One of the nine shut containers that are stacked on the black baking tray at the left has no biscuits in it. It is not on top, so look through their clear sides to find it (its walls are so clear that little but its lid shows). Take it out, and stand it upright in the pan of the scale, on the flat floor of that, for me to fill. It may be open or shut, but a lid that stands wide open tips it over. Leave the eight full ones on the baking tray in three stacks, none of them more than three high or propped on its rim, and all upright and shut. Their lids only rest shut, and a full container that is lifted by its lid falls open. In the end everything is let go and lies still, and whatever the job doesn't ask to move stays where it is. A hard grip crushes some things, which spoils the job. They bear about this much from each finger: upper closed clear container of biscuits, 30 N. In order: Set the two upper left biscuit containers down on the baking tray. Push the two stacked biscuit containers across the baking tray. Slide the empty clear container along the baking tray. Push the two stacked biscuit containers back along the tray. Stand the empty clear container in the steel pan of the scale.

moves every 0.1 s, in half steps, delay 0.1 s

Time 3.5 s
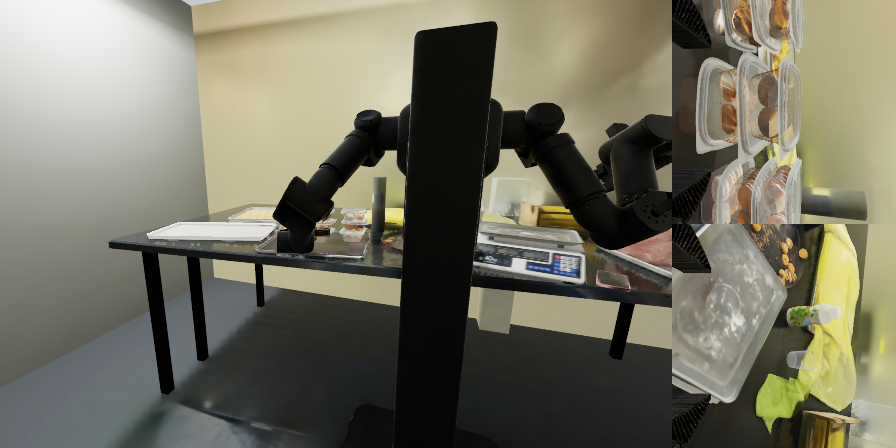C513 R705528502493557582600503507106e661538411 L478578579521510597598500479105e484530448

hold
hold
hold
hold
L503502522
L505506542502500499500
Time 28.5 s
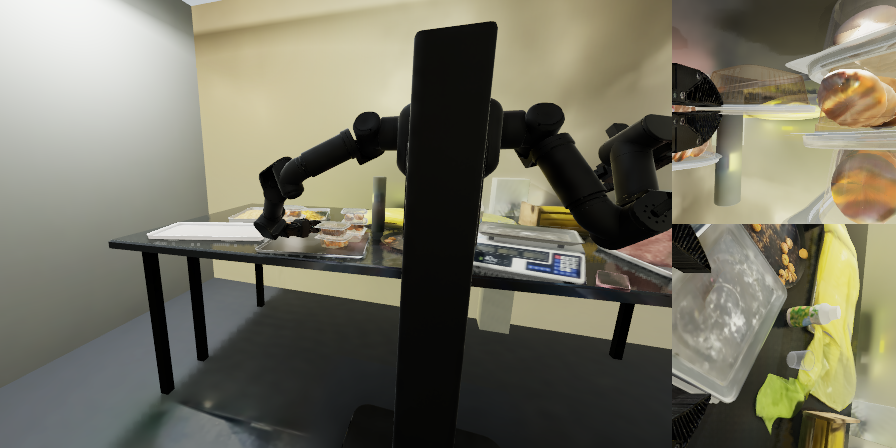C513 R705528502493557582600503507106e661538411 L482579605562508578505400506002e461519499

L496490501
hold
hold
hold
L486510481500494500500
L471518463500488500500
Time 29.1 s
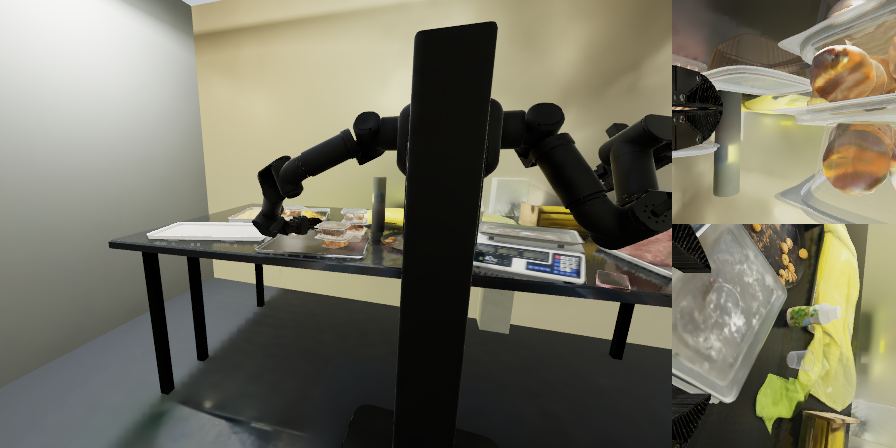C513 R705528502493557582600503507106e661538411 L481576605561506579504400505000e460518497

L465524450498484501500
L467522450500482500500
L484516463500480500500
L499512477499480498500
L510504486501484497500
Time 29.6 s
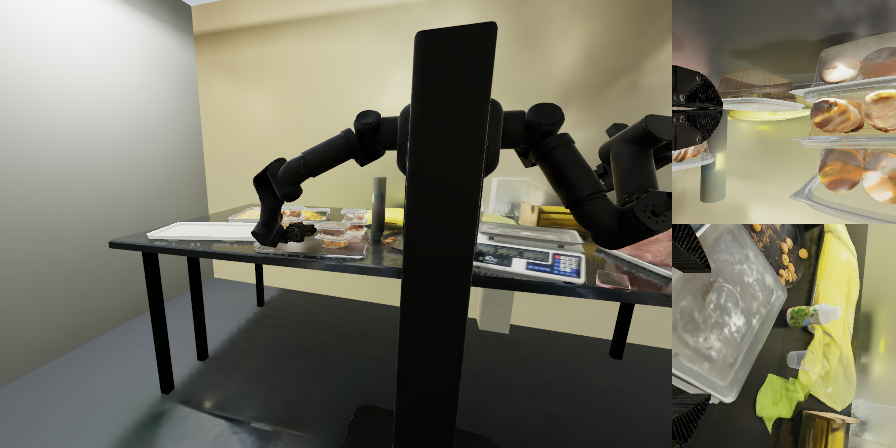C513 R705528502493557582600503507106e661538411 L475582595549508587504400506000e461520484

L511504488500484500500
L517502488500488500500
L523500486502492499500
L527500485
L530500482
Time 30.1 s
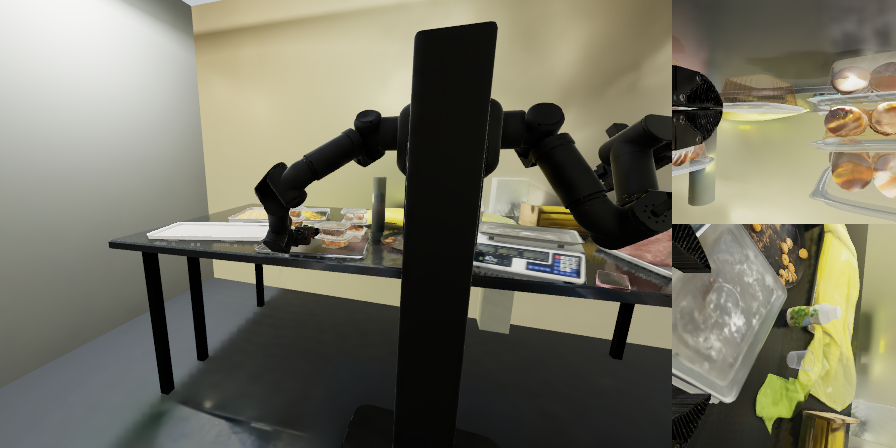C513 R705528502493557582600503507106e661538411 L479583592538507592503400506000e465523471

L532498481
L532498481e519510469
L536500480e519510469
L534498483
L532498483
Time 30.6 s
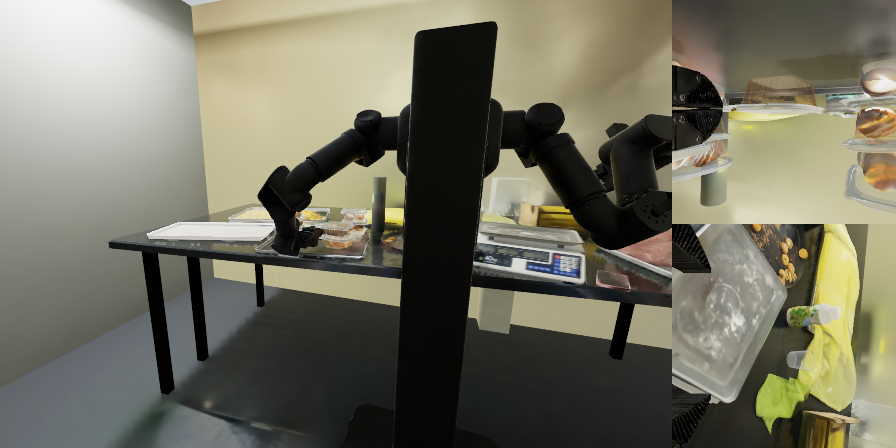C513 R705528502493557582600503507106e661538411 L486584587538507592503400506000e468525465

L531500484
L525502486
L516502491
L514502491
L514502491
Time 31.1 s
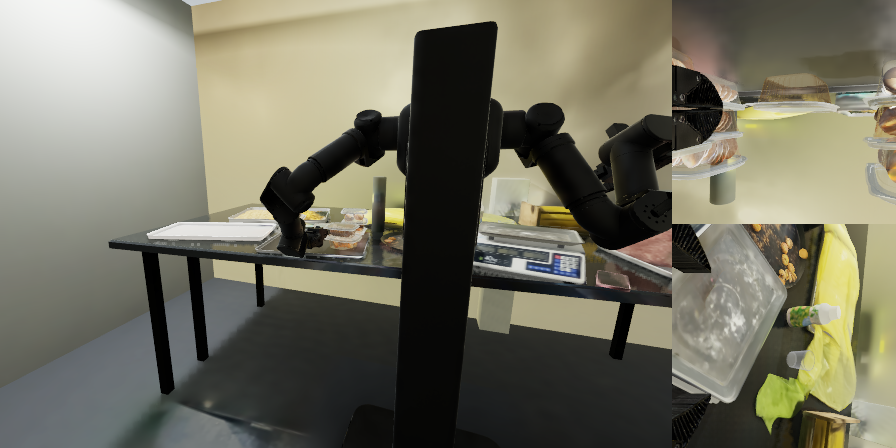C513 R705528502493557582600503507106e661538411 L492583584538506592503400506000e470525460

L516502491
L514502491
L516502491
L515502493
L509502495
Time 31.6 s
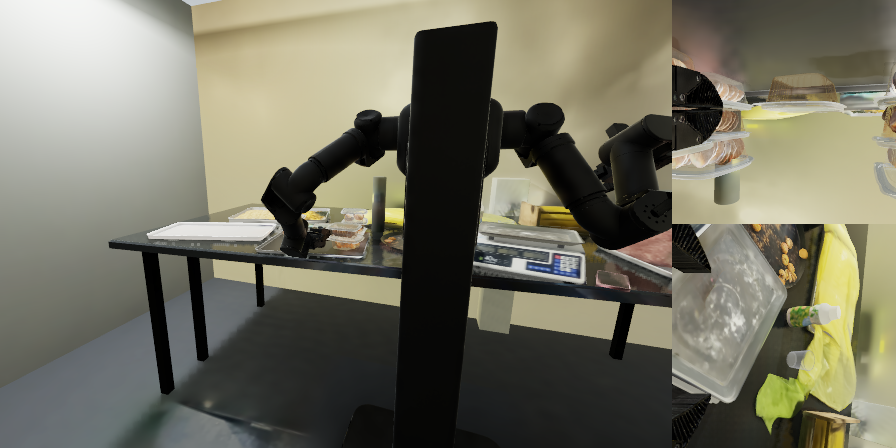C513 R705528502493557582600503507106e661538411 L495583583538506592503400506000e472525458

L505502496
L503502497
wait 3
L511502494499500498490
L518502492
L494494502499500503500
L464486513498500507500
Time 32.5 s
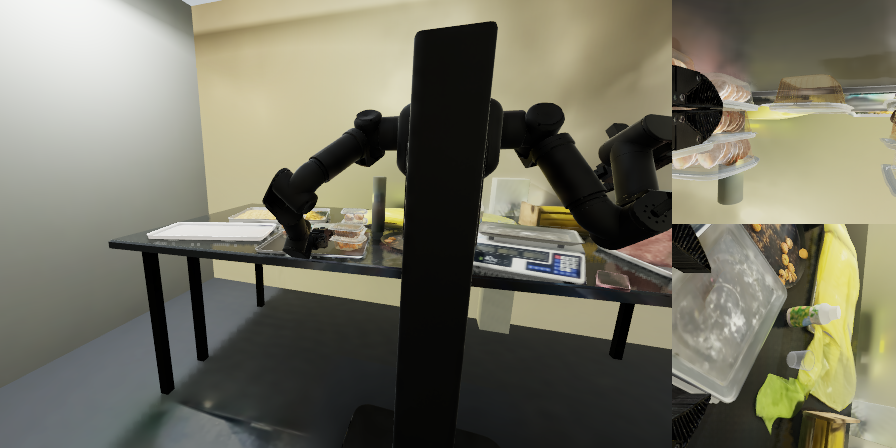C513 R705528502493557582600503507106e661538411 L497583582538507592503400506000e472525457

L448480521504498518500
L448484521506498525500
L457488518508500531500
L464488518509500535500
L469488516511500534500
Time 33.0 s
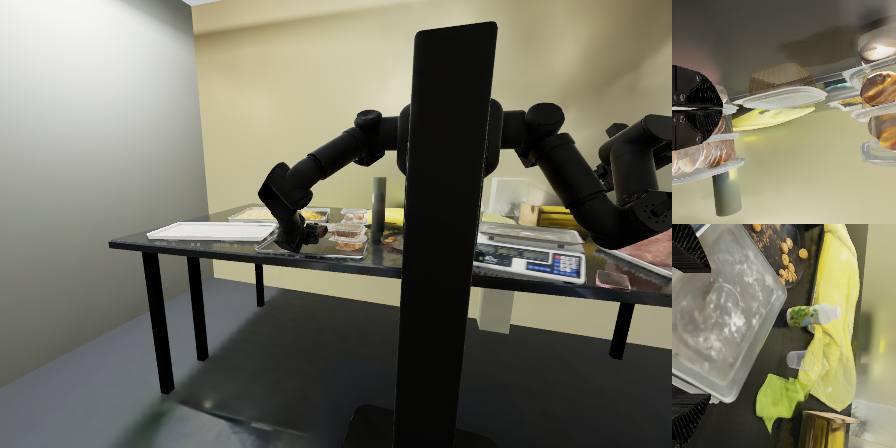C513 R705528502493557582600503507106e661538411 L488581585536510593519402503000e469522459

L471488515511502534500
L469488516509502535500
L470488518510502537500e501502502
L472488517510502537500e503504501
L470488518511500534500
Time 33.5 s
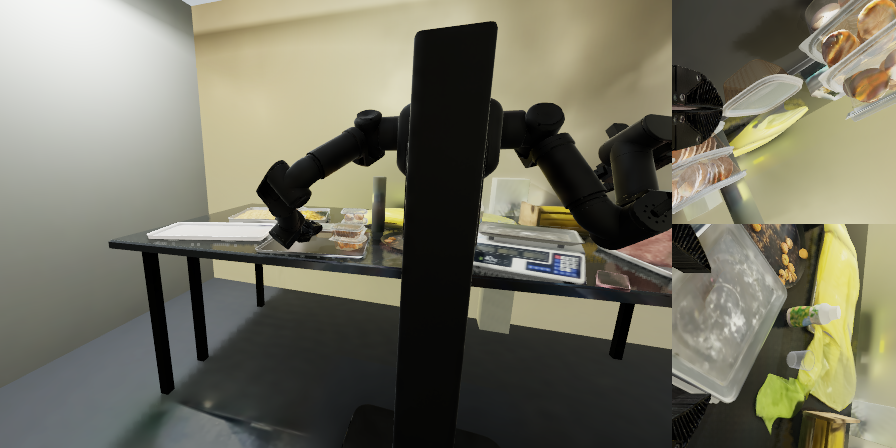C513 R705528502493557582600503507106e661538411 L481579589534515593553415494000e468521459

L478492516511502534500
L484498516509502535500
L492504515509502535540
L497506516508504533540
L499508515508504533540
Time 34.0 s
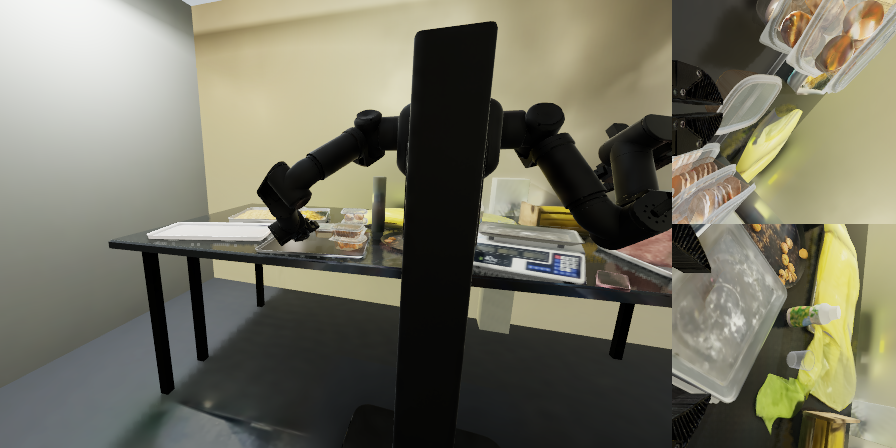C513 R705528502493557582600503507106e661538411 L476579592530517594577437487016e468522460

L499506515509504535540
L500508513509504535540
L499508515509504535540
L500510515507504534540
L501510516507506534530
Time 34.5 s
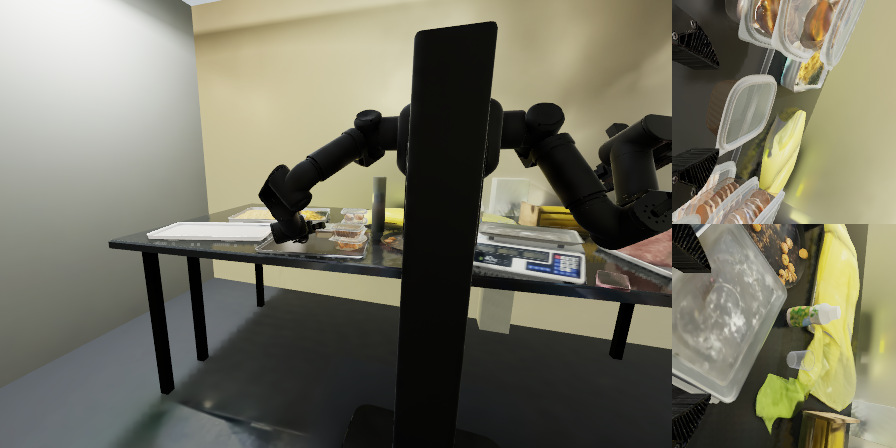C513 R705528502493557582600503507106e661538411 L476582594528520594592466480081e469524463

L505518522508506531517e509524520
L508524525506504525507e514530523
L507520523505502517500
L504514520504502513500
L503514516504502511500
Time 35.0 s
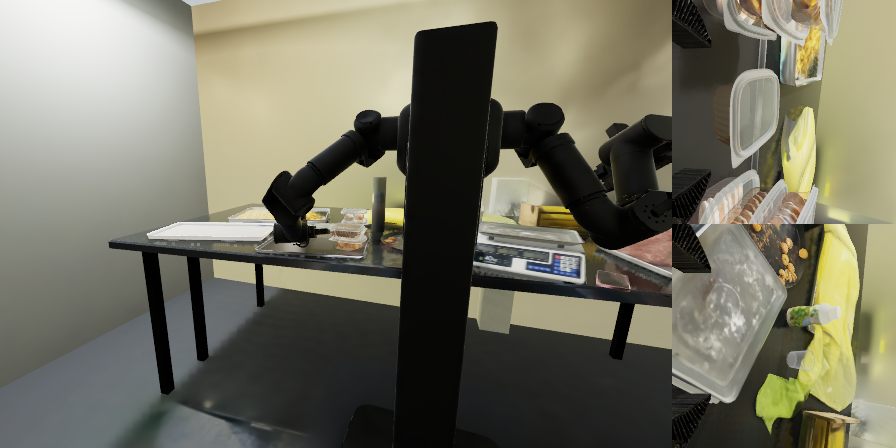C513 R705528502493557582600503507106e661538411 L478587599527522594596490474105e470529468

L505510515503502510500
L502508514502500508500
L502506514502500506500
L502506512502502506500
L502506512502502508500
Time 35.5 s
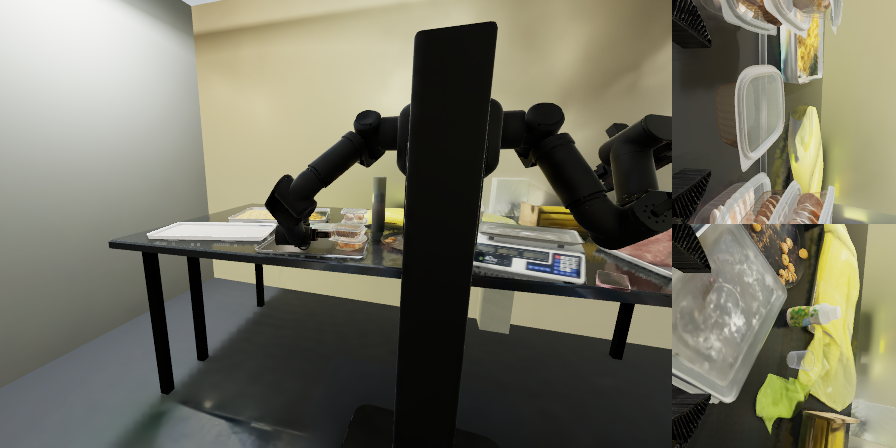C513 R705528502493557582600503507106e661538411 L479590601527522594596497473105e471531471

L501504510
L500500506
L499496504
L499496503
L499496503
L499496503
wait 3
L507502521
L515506539500498500500
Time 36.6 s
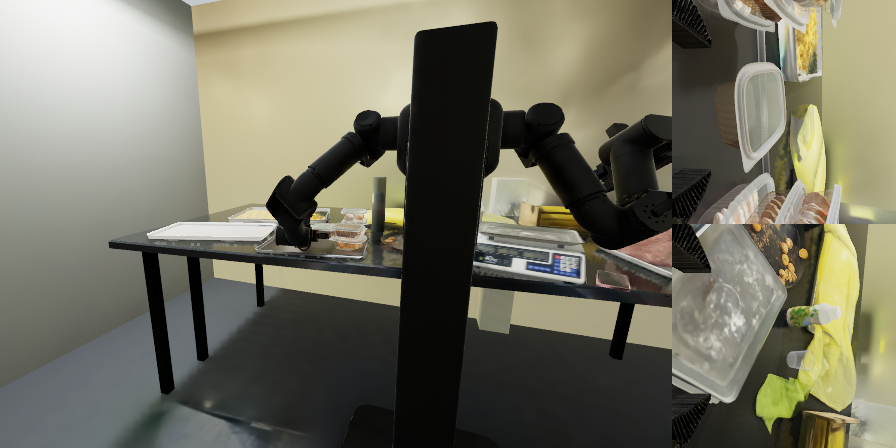C513 R705528502493557582600503507106e661538411 L480591602527522594596500473105e472532472

L522508550500496500500
L523510547
L516508531
L510506526500498500500
L510508526498496501500
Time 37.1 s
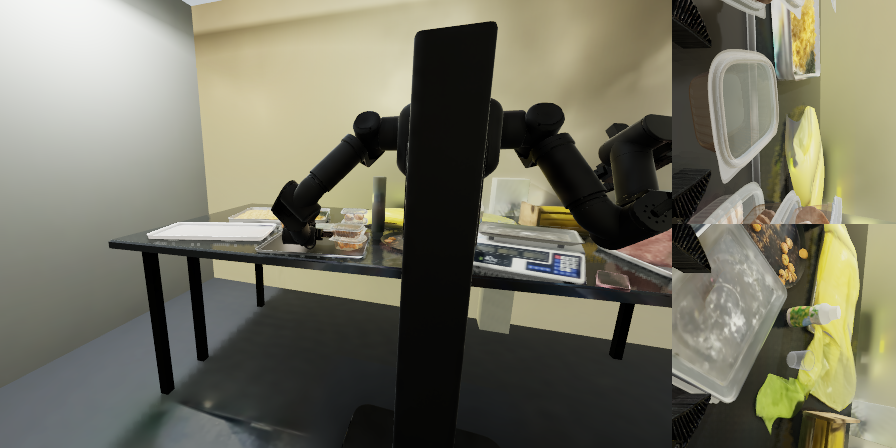C513 R705528502493557582600503507106e661538411 L484592612525522594597500475105e474536479

L514506529
L510504518
L505504515
L504506513
L505504515
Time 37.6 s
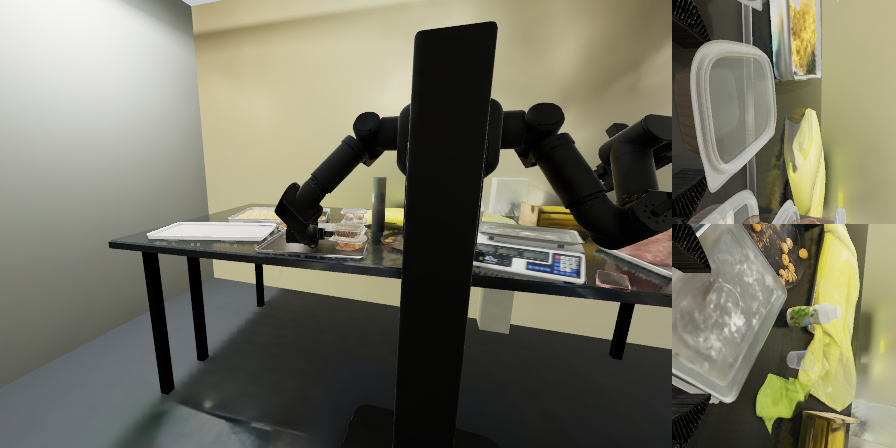C513 R705528502493557582600503507106e661538411 L485593618523522595597500476105e475538484

L504504513
L504504513e511510507
L506504513e511510507
L501502510
L501502504
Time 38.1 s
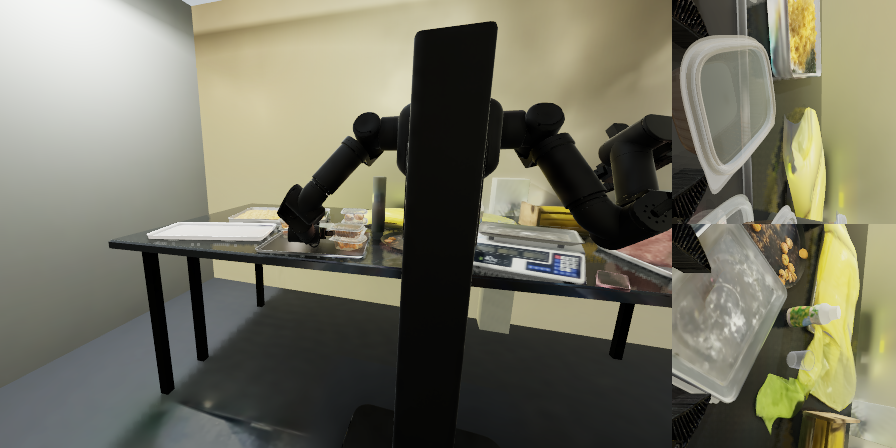C513 R705528502493557582600503507106e661538411 L486593622523522595597500476105e477539486

L502506499
L502506499
L502506499
L504506499
L501504497
hold
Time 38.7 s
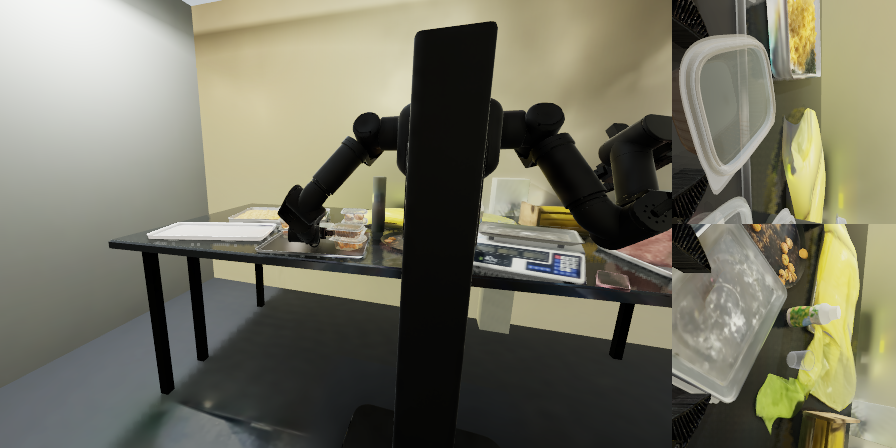C513 R705528502493557582600503507106e661538411 L486593622523522595597500476105e477540487

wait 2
L502502493500492500500
L505502484500486500500
L510502484500486500500
L506500492500486500500
L504498505502492499500
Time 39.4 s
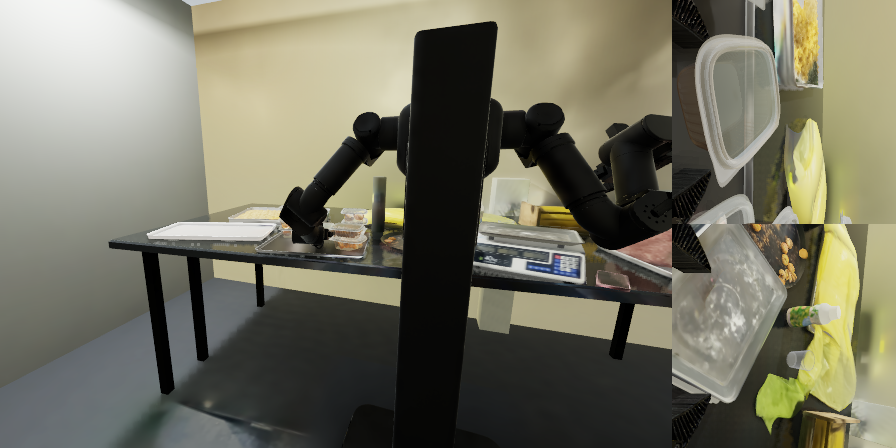C513 R705528502493557582600503507106e661538411 L487594620514523596599500486105e479541484

L504498511
L500498515
L500498515
L500498515
L500496515
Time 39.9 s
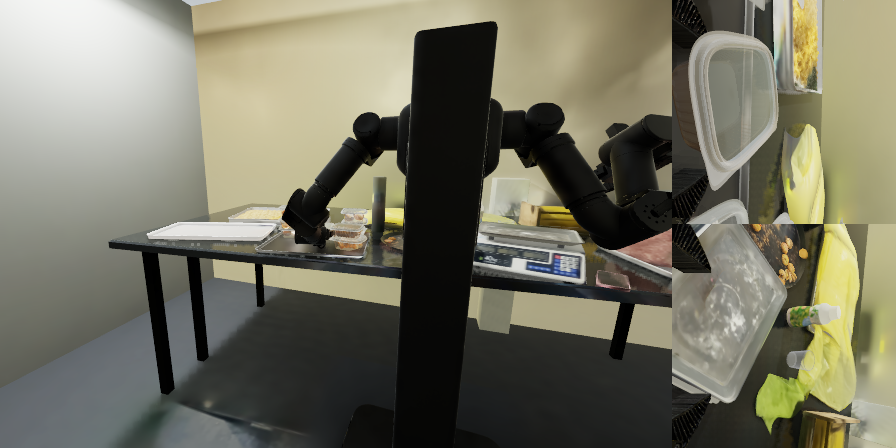C513 R705528502493557582600503507106e661538411 L487594622512522597599500488105e480542485

L500496515
L499498511
L499498504
hold
hold
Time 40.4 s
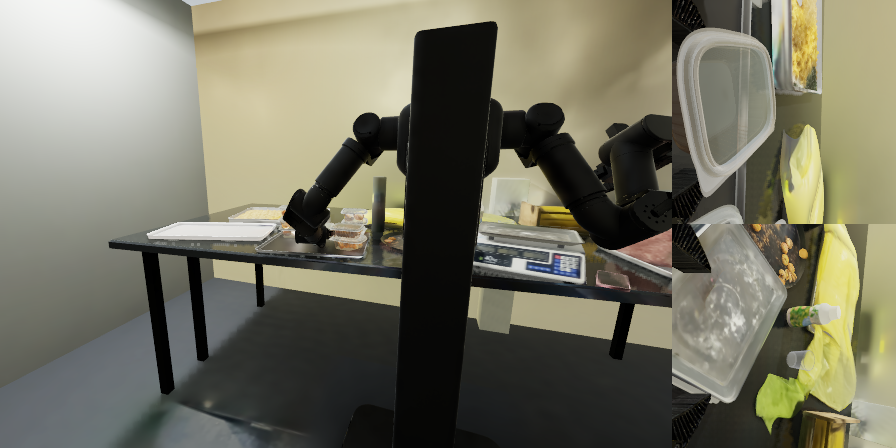C513 R705528502493557582600503507106e661538411 L487594624512522597599500488105e481542486

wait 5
L500498500500500500494
L500498500500500500494
L500500500500500500489
L498502501500500500489
L498502501500500500489
L500502500498500501494
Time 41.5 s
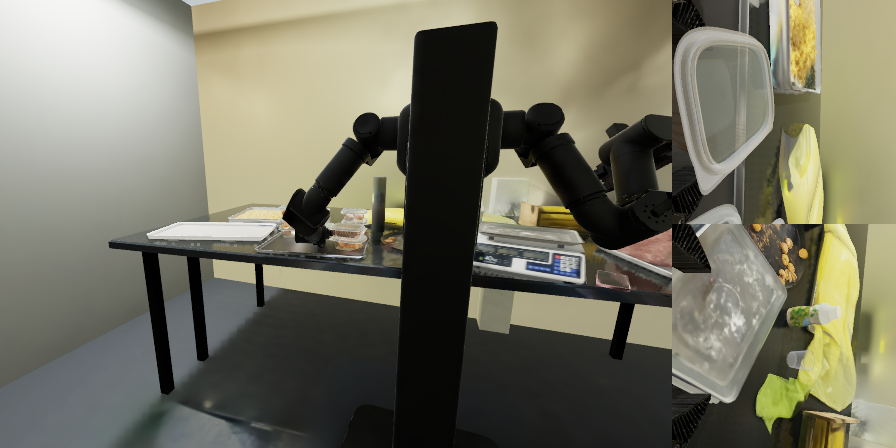C513 R705528502493557582600503507106e661538411 L487593625512522597599500488102e480542486

L500502500498500501494
L495488497500504500494
L490472495500508500504
L489458497500510500500
L493450498502510499500
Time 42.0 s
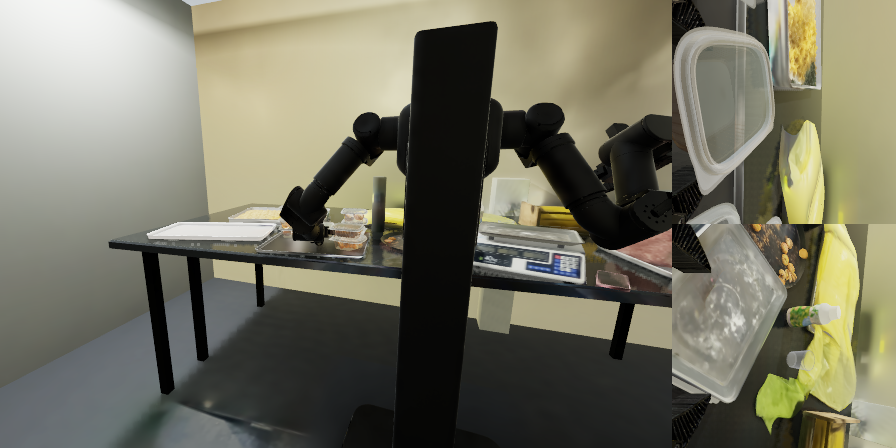C513 R705528502493557582600503507106e661538411 L486591624516523596599500484102e478540486

L497468497502506499500
L497486499
L500496500
L501494502
L501494502
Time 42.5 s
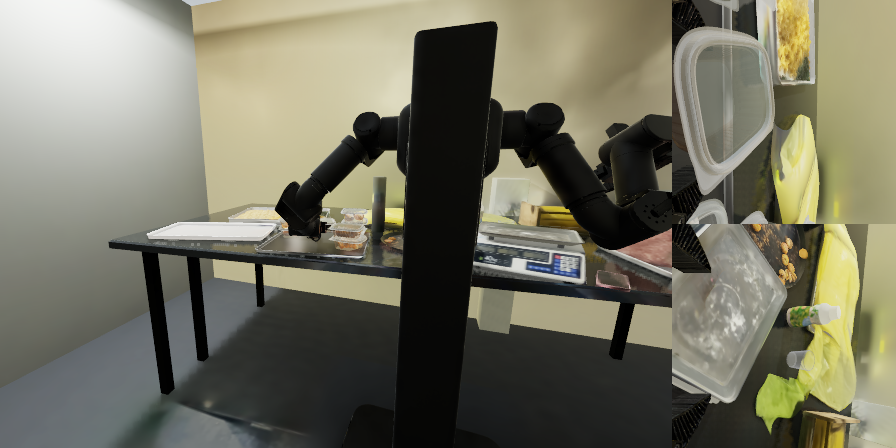C513 R705528502493557582600503507106e661538411 L486586623519522596598500480102e474537484

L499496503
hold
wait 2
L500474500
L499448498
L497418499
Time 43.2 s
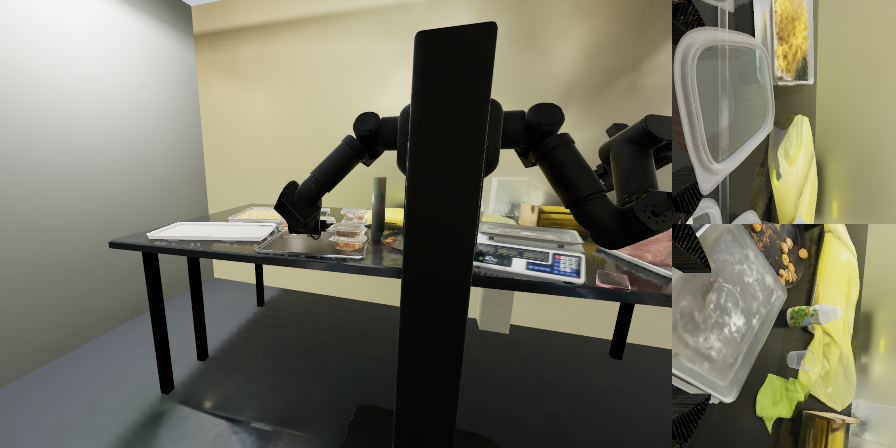C513 R705528502493557582600503507106e661538411 L486583623519522596598499480102e473535484

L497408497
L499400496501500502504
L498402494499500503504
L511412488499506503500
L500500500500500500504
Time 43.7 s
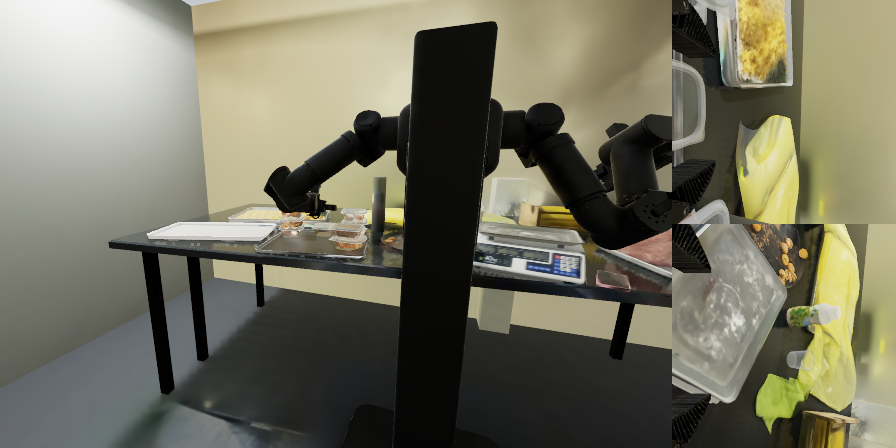C513 R705528502493557582600503507106e661538411 L486559623520523595598499480092e465526479

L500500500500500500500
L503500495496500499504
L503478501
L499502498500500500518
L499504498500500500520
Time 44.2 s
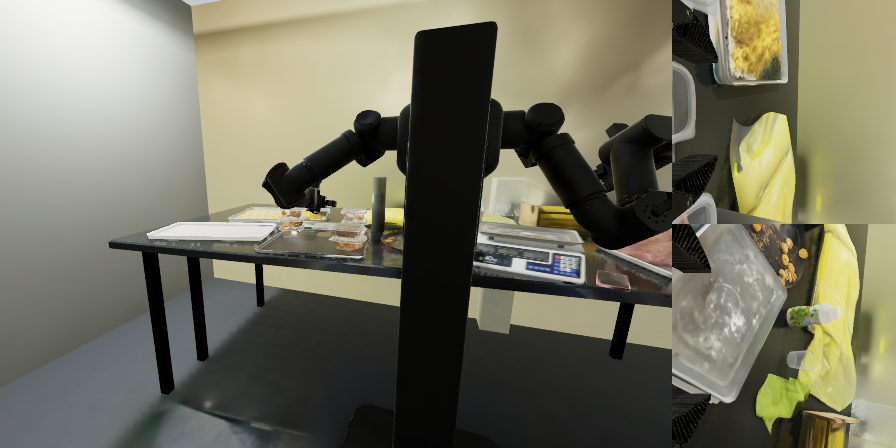C513 R705528502493557582600503507106e661538411 L486556623520523595598500479087e463524479

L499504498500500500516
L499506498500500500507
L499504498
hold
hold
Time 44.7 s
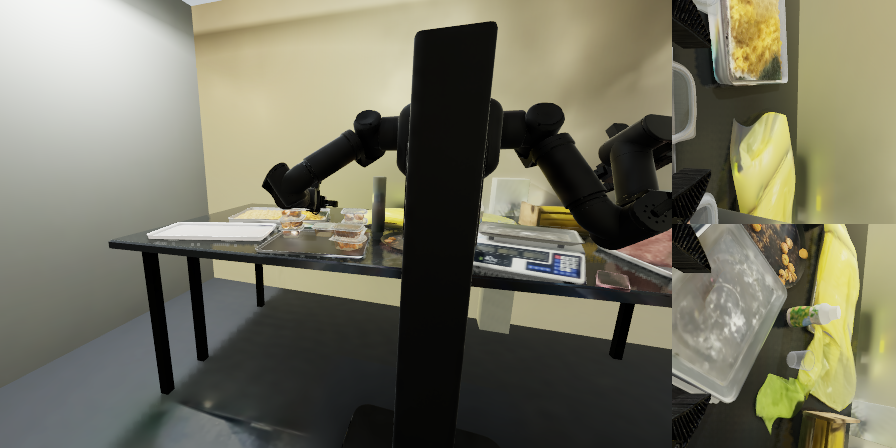C513 R705528502493557582600503507106e661538411 L486557623521523595598500479105e464524478

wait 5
L496520489
L492542475500498500500
L489562466
L490564463498496501500
L491564465
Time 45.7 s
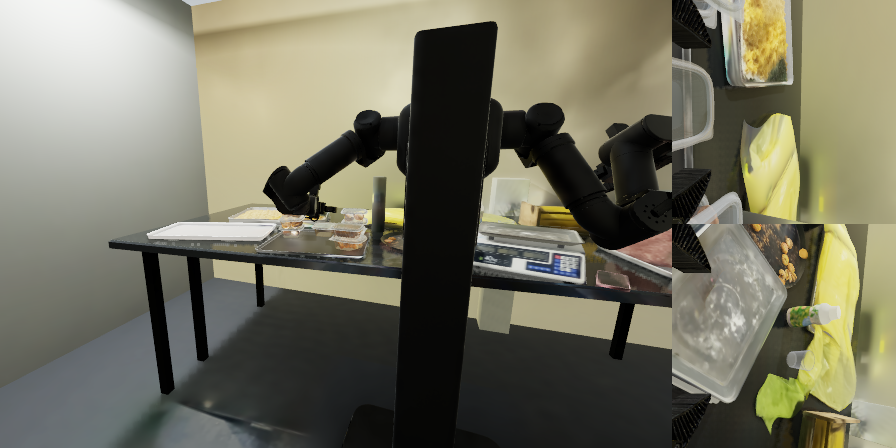C513 R705528502493557582600503507106e661538411 L485565618519522596598500480105e466526475

L492564467497496499500
L492564475
L495558485
L498536492e520522498
L499530496e521522500
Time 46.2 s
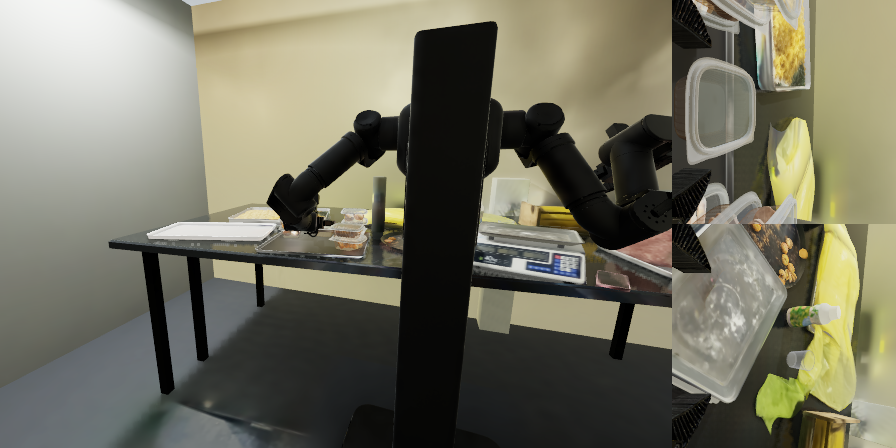C513 R705528502493557582600503507106e661538411 L483580611518523596598500482105e471531472

L498530501502498499500
L498532501
L502522499
L500516500
L500516500
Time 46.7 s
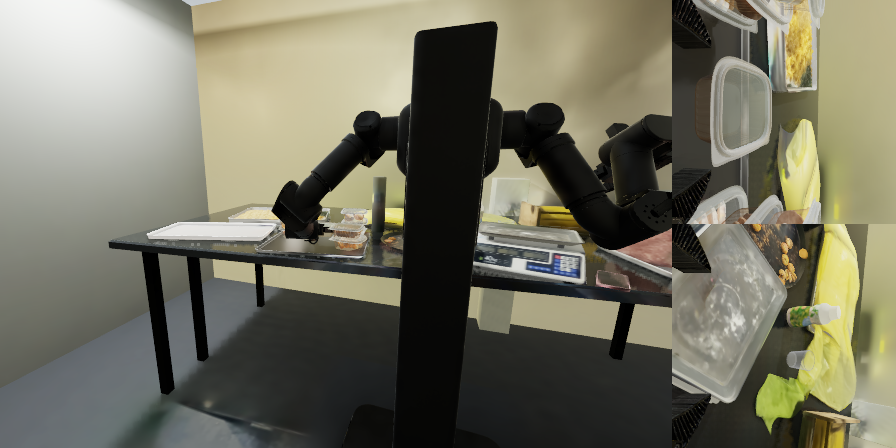C513 R705528502493557582600503507106e661538411 L482586611517523596599500483105e475535473

L500516500
L501514502
L501512502
L501512502
L500512500500498500500
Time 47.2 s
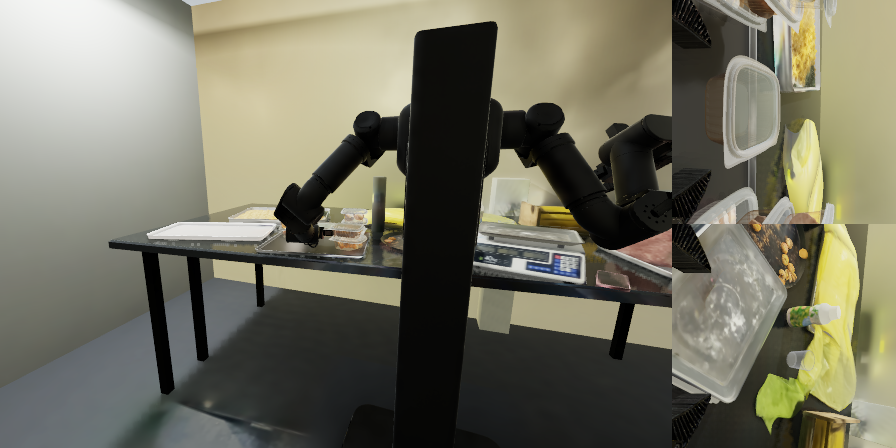C513 R705528502493557582600503507106e661538411 L482590611517522596598500483105e477537474

L500508500
hold
hold
hold
L503502524
L508504544501496502500
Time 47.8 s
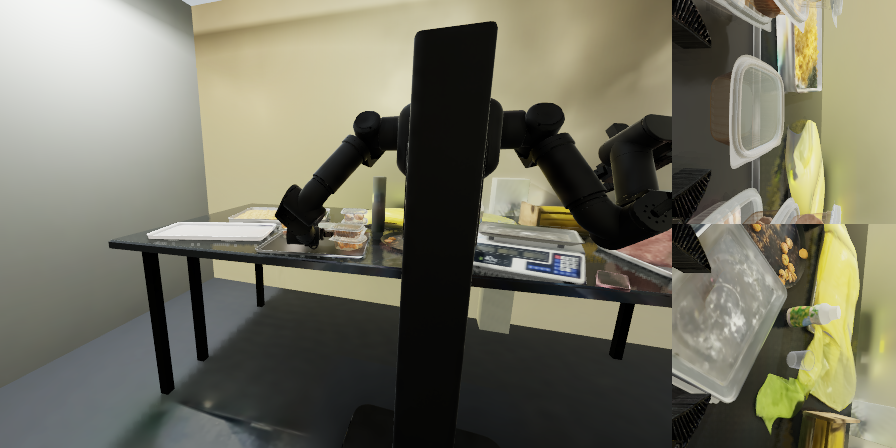C513 R705528502493557582600503507106e661538411 L483592611516523596599500483105e477538474

L511502553
L510502545
L506502538
L503500524
L502500520
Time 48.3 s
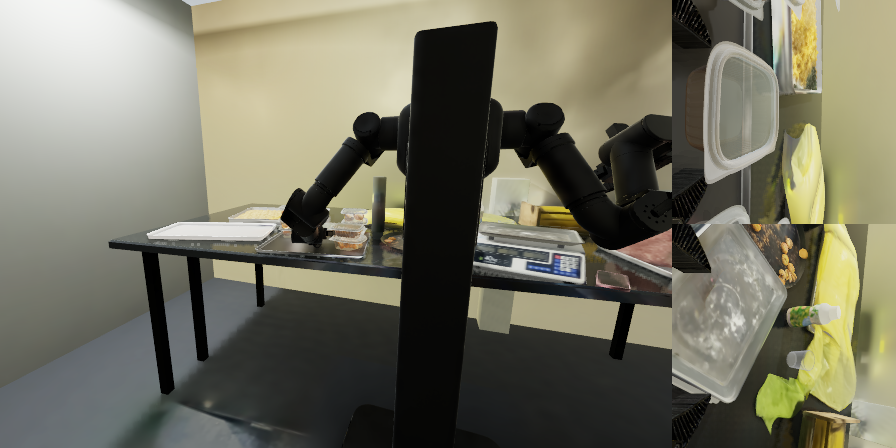C513 R705528502493557582600503507106e661538411 L484593621514522596599500486105e480542483

L502502518
L504500518
L503500516
L503500516
L501500516
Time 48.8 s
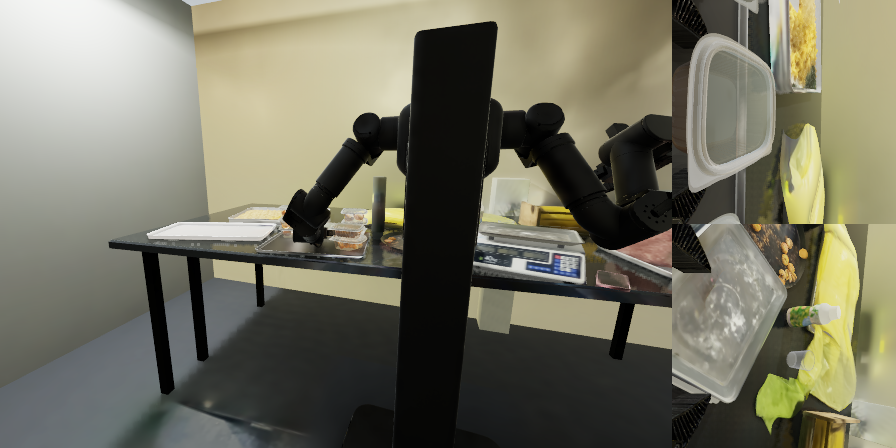C513 R705528502493557582600503507106e661538411 L485593625514522596599500486105e481543487

L501500516
L501500510
L501498504
hold
hold
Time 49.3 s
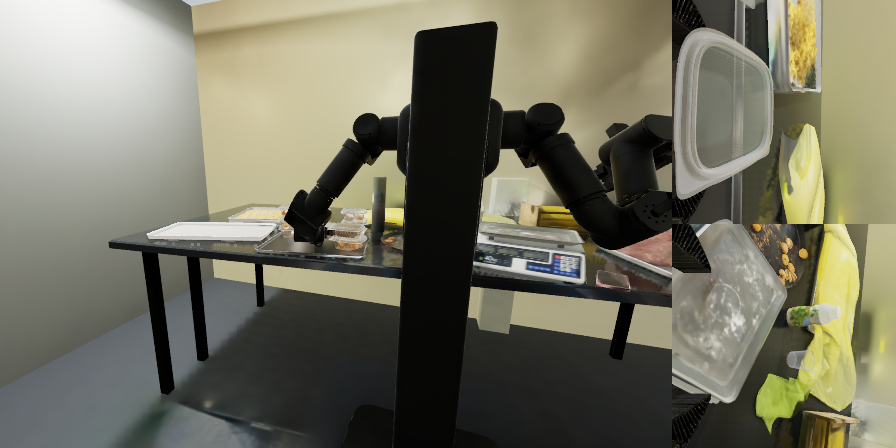C513 R705528502493557582600503507106e661538411 L485594627514522596599500485105e482543489

hold
L501498502500500500494
L500500500500500500494
L498500501500500500489
L500500500500500500489
L500500500500500500489
L500500500500500500489
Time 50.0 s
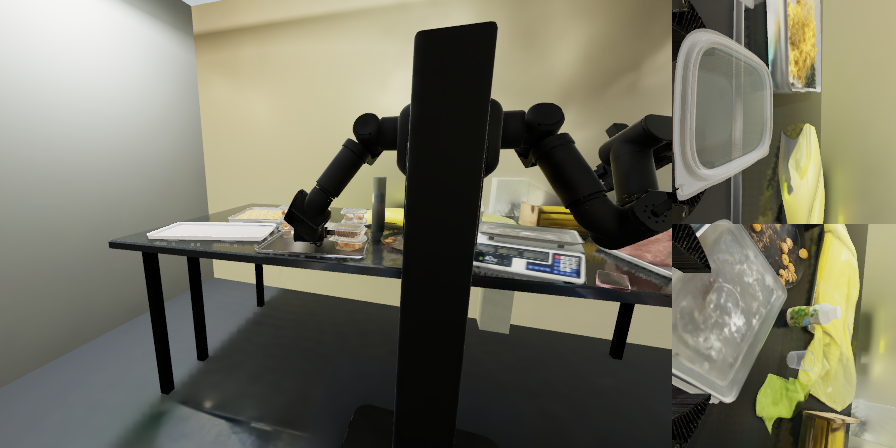C513 R705528502493557582600503507106e661538411 L485593628514522596599500485095e482543489

L500500500500500500494
L500500500500500500494
L500484500500500500494
L500470500500500500504
L496460501
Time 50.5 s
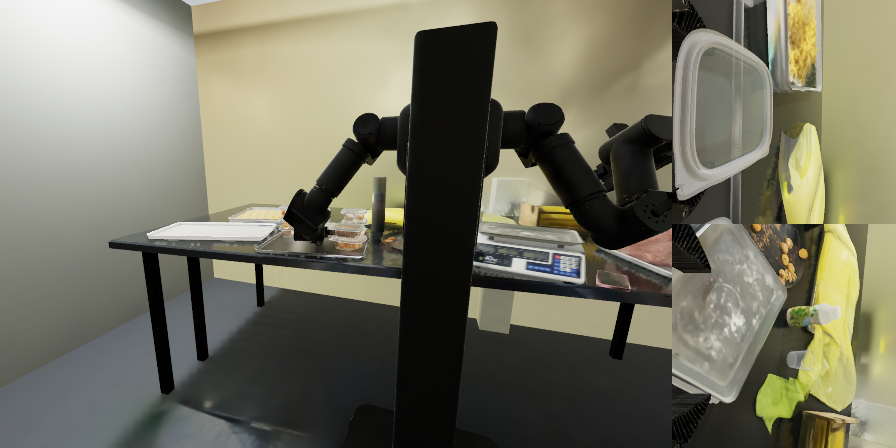C513 R705528502493557582600503507106e661538411 L486592627514523596599500485095e481543489

L496458501
L497474499
L498488501
hold
hold
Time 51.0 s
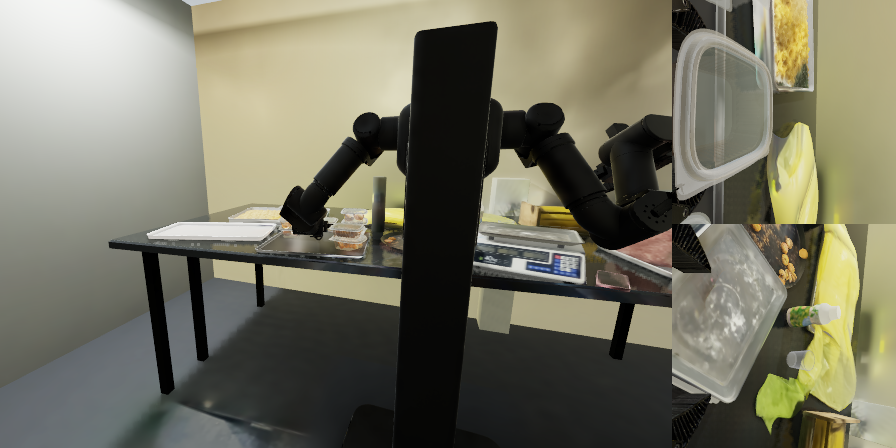C513 R705528502493557582600503507106e661538411 L486586628515522596599501485095e477540486

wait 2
L497474499
L497450499
L499420498
L499408496
L499400498
L499400496
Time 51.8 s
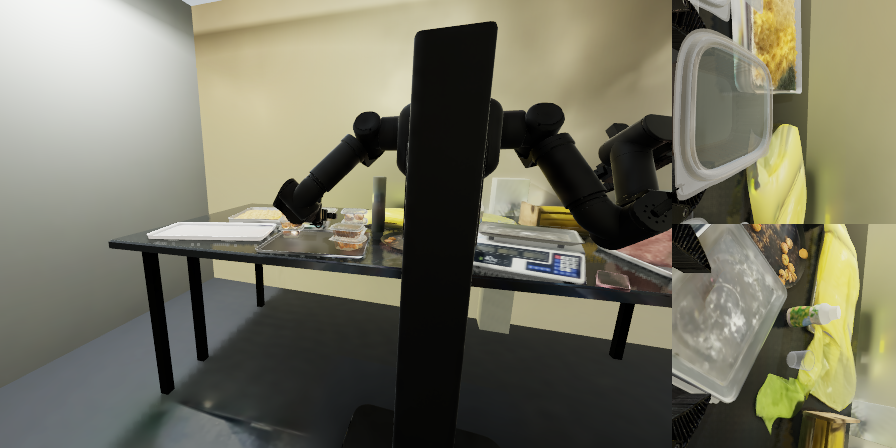C513 R705528502493557582600503507106e661538411 L485570627514523596599500486095e472534483

L508406491501504502500
L517412488501506502500e484478482
L537436478500510500500e493486479
L551454469500514500500
L536482476498510501500
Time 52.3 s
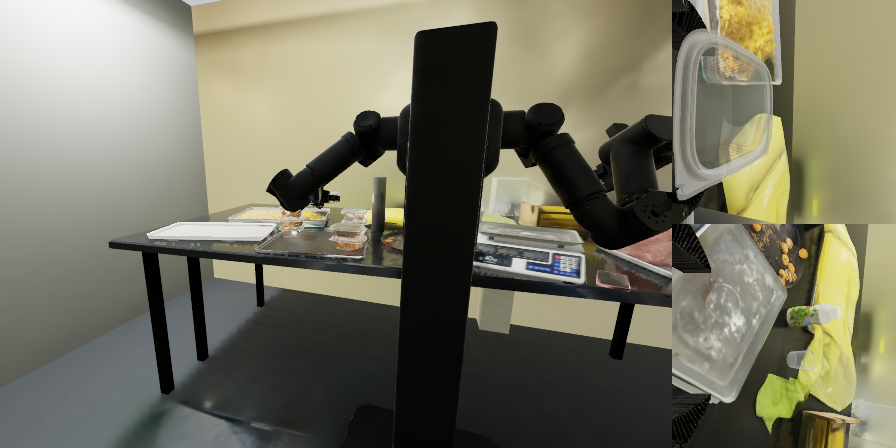C513 R705528502493557582600503507106e661538411 L489551625518523596598500482095e467528479

L539492477500512500500
L555500468500516500500
L566500462500518500500
L546502473500512500500
L546502473500512500500
